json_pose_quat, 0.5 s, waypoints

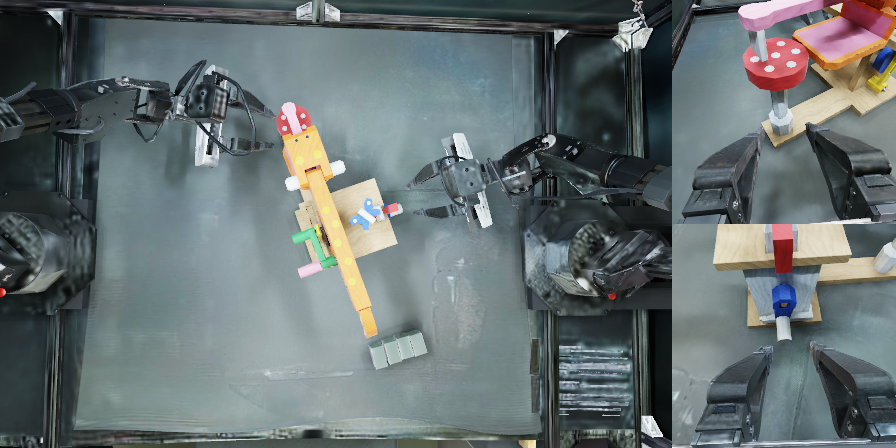R 95 -168 71, -25 75 -61, 95 30 -1, 35. L 204 77 75, -8 -90 -43, -99 10 -2, 40. Camera 10 10 846, 5 -6 -100, 1 -100 6
{"right": {"position": [0.095, -0.168, 0.071], "rotation": [0.359, -0.533, -0.723, -0.256], "gripper": 0.035}, "left": {"position": [0.204, 0.077, 0.075], "rotation": [0.392, 0.564, -0.630, 0.363], "gripper": 0.040}}

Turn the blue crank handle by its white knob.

{"right": {"position": [0.090, -0.168, 0.065], "rotation": [0.363, -0.523, -0.730, -0.250], "gripper": 0.036}, "left": {"position": [0.208, 0.073, 0.081], "rotation": [0.390, 0.561, -0.630, 0.370]}}
